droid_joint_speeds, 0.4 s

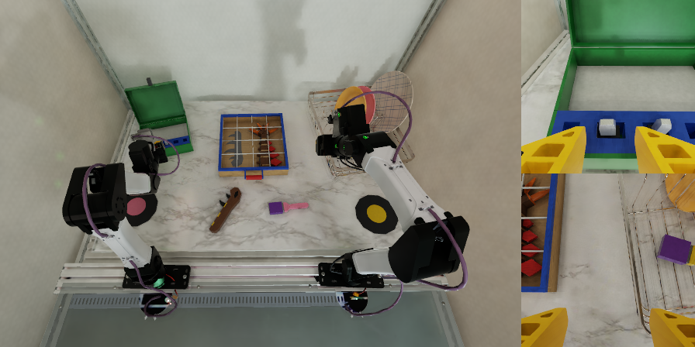R joints 13 80 70 -43 4 8, 364 -245 212, 60 4 -80, 4 -100 -2, 53. L joints 9 103 38 44 -8 -3, 452 385 94, 90 25 -36, 27 -96 0, 32. Camera -116 -2 854, 51 -2 -86, -1 -100 2

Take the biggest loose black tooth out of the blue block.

[0.00, 0.00, 0.00, 0.00, 0.00, 0.00, 0.43, 0.00, 0.19, 0.09, 0.17, 0.07, 0.00, 0.68]
